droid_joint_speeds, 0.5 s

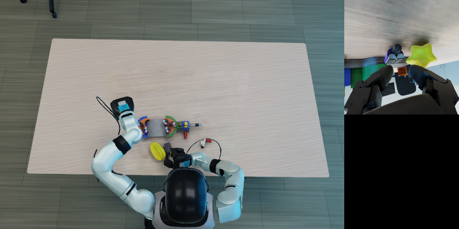R joints -51 -27 91 26 -92 22 -56, 218 57 52, 57 54 -62, -59 79 16, 26, tips -11 65 126, -11 99 124, -47 42 56. L joints -107 73 -91 -10 -10 70 -20, 352 236 257, 0 1 -100, 98 19 0, 0, tips 8 77 122, 8 83 125, 46 40 54. Camera 59 57 1200, 30 0 -95, 3 -100 1

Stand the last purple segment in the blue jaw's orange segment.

[0.11, 0.25, -0.02, 0.53, 0.02, 0.05, -0.30, 0.78, 0.001, 0.004, -0.001, 0.000, 0.000, 0.000, 0.000, 0.000, 0.000, 0.00, 0.00, 0.00, 0.00, 0.00, 0.00, 0.00, 1.00, 0.000, 0.000, 0.000, 0.000, 0.000, 0.000, 0.000, 0.000, 0.000]
